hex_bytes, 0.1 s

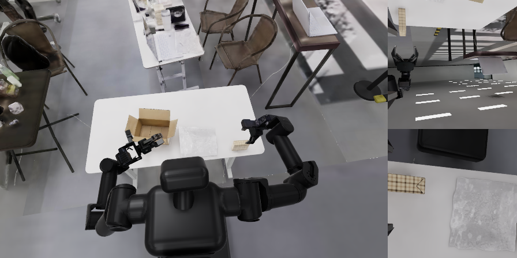R 291 1121 537, -43 90 -3, -14 -3 99, 83. L -193 1000 473, 86 4 50, 7 -100 -3, 67. Camera 1286, -2 88 47, 100 2 0

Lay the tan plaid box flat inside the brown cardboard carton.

7DE7F67F88367D27C83BA7EB7FF81D7D97D07C160E
